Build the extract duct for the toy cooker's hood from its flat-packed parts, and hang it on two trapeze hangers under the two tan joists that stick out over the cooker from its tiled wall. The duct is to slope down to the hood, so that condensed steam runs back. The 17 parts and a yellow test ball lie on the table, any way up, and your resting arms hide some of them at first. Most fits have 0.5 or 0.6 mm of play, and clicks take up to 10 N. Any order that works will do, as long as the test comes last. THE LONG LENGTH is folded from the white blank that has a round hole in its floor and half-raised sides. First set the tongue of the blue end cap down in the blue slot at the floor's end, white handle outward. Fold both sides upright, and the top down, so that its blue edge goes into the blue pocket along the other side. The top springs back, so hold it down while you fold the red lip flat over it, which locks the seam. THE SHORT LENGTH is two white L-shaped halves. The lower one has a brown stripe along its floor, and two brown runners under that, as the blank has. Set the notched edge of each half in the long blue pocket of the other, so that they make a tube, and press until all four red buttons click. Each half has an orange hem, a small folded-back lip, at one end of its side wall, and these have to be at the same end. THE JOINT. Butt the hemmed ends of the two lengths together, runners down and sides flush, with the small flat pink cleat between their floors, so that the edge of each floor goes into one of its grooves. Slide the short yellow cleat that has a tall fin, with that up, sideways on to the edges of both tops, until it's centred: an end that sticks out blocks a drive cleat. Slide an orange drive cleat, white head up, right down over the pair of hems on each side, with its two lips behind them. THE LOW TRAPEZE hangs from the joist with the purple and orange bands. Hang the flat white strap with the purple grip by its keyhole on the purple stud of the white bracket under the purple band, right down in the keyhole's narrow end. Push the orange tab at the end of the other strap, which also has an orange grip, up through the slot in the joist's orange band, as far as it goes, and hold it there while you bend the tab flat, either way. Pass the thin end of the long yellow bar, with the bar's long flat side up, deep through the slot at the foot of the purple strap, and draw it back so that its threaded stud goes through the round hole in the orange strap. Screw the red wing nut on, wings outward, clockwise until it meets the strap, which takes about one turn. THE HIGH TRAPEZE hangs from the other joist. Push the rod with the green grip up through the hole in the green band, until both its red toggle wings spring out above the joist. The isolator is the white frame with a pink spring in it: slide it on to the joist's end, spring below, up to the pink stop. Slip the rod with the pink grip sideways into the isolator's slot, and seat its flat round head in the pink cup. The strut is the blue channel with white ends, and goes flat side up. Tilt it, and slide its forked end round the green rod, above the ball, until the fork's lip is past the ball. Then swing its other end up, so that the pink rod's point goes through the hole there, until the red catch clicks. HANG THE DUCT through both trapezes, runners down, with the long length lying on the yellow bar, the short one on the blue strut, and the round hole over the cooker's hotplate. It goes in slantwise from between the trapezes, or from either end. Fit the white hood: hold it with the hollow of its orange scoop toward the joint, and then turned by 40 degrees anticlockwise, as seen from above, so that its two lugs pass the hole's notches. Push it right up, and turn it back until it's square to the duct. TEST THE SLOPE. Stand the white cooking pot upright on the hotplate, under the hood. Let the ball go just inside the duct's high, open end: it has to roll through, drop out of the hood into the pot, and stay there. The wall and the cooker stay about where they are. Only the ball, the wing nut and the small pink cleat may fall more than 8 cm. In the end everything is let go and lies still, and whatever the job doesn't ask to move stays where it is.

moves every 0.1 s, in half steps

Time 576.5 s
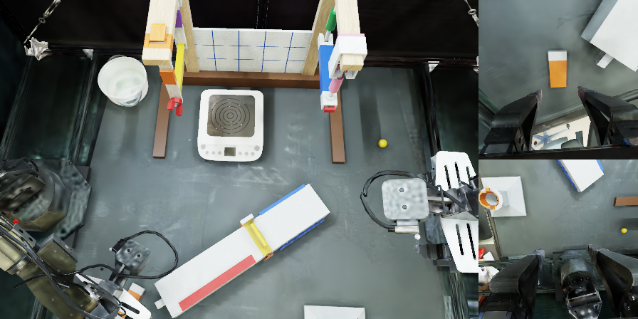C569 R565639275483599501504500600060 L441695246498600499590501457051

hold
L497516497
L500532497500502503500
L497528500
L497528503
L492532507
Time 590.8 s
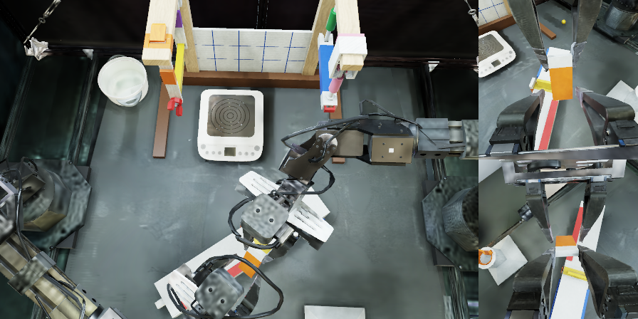C569 R505652266459570441422508563028 L502659263557553563576496435044

L470474465
L458466452
L454464444
L468476464
L486490483
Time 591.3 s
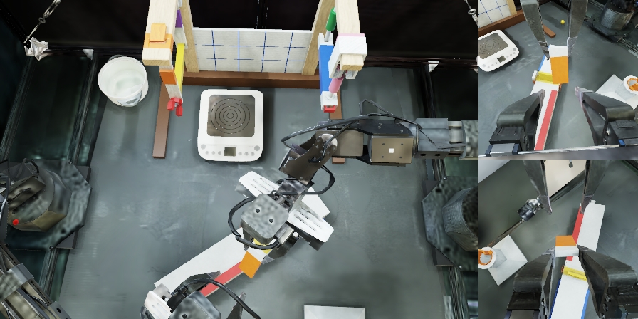C569 R505652266460570441422508563028 L496653256557553563575496434044

L495498494
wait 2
L497502497
R506510500507486499490 L483500483498502504500
R511522501513472499490 L468502467495504507500
R514526504517464498490 L462526459488510516500
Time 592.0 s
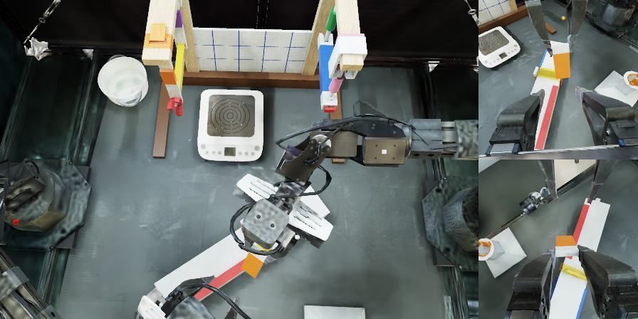C569 R506654266466573441416505554028 L493654253556556561575497434044

R514526504518462500490 L460552458480514526500
R508516503513474502490 L473546475483510520500
R508518501511474501490 L470554478483508520505
R510520502514470501490 L463564476480510526505
R508514501513476499490 L469556479484510522500
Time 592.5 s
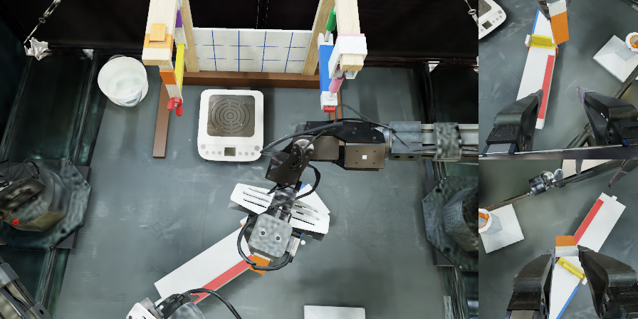C569 R508659266479579442406500534028 L486664245550573547570498428048

R508516501513474499490 L466554476482508521500
R508520503514470501490 L458560470478508524500
R507516502513474499490 L465550475482508519500
R510518502514474501490 L461550473480506520506
R511518504515470502490 L453554464476508524506
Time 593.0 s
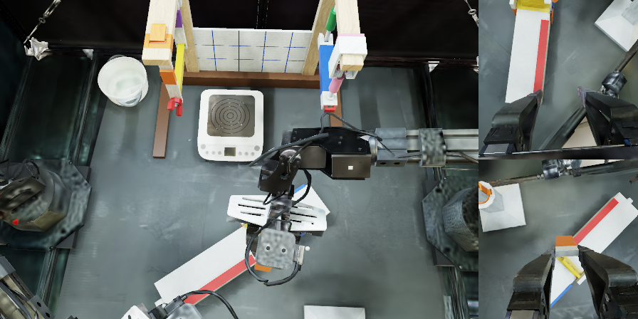C569 R510664266490584446401497514028 L479674239541586531565496424052

R508514503511474501490 L462544472479506518500
R510516502513474499490 L458544467477506520500
R511518506517470501490 L450548461472506522500
R508514503514476501490 L459538472478502517500
R510516502514472501490 L457536466475502517506
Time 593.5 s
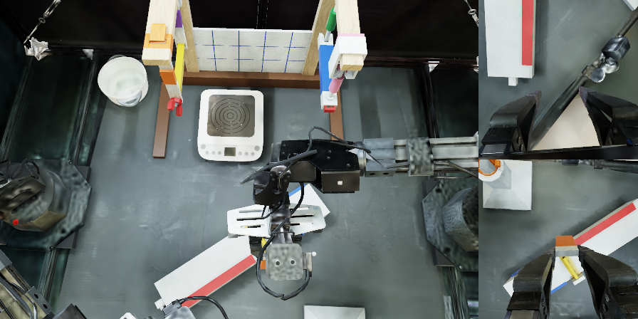C569 R512668267500589454400497493028 L470681230530595511563489423055

R512522505516466500490 L452538457470502521506
R510516505513476499490 L464530468476502515500
R510516505513474499490 L463526466475498514500
R511520506517468501490 L458526455468498518500
R512524505518462500490 L456524443462496517500
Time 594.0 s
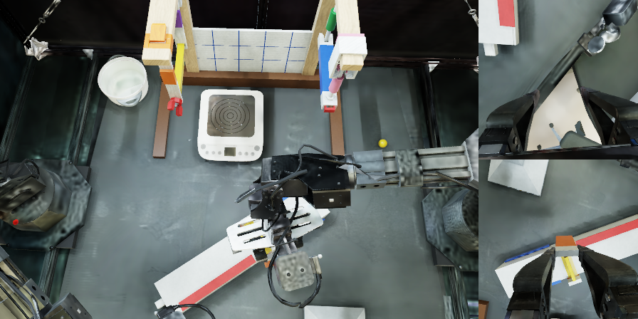C569 R515673267509593464405498470028 L462685220519597488563478426059

R512524505521460500490 L459518440458494515500
R514526507521460500490 L466510442456492514500
R515526508521460500490 L471506443458490513500
R509514508514474501490 L482498446458484510500
R507506508507488499490 L492494448457480508500
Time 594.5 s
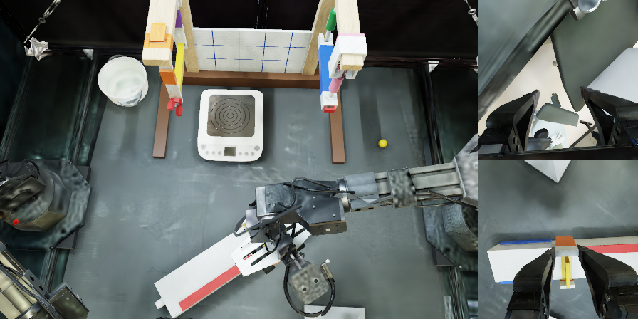C569 R517678267516596478415502447028 L456685206514590458569461440059

R505502509 L506488455459478504500
R502500506 L516486460459474501500
R504500507 L529482469462470499500
R502498506 L537482478465468496500
R502498506 L549484489469464495500
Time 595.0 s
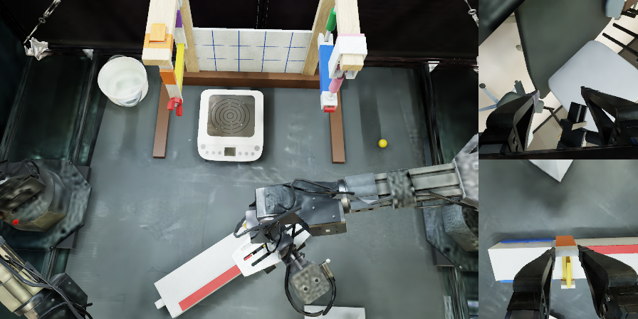C569 R517679268517596480416503446028 L461679197526573437576444467059

R501500504 L557484498472462492500
L566490512478458490500
L569492522481456490500
L573500535486454491500
L575506543492454491500
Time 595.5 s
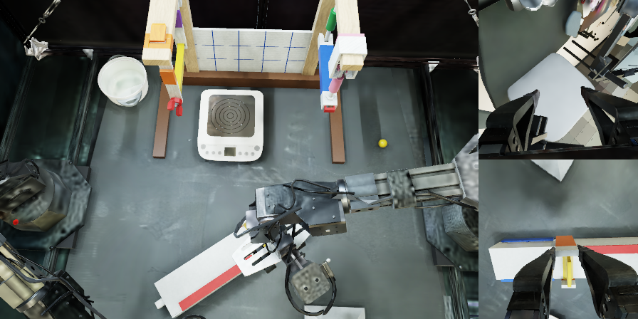C569 R517679268517596480416504445028 L476672198552558437574433500059

L574518555499454490500
L572526562505452490500
L546530547506466498500
L542532551509468498500
L548532559513464497500
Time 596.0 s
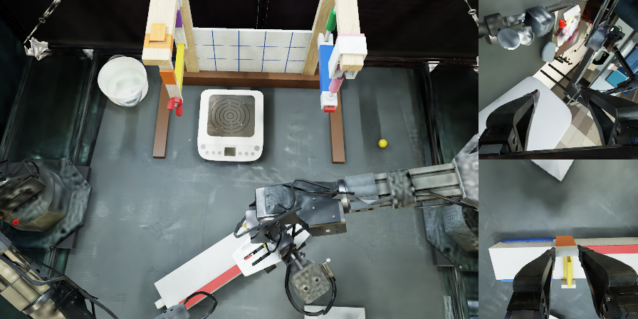C569 R517679268517596480416504445028 L488673208572553455566427518059

L538528547511470498500
L539526551514470498500
L545532561519464497500
L547538573524460500500
L543540577528460502500
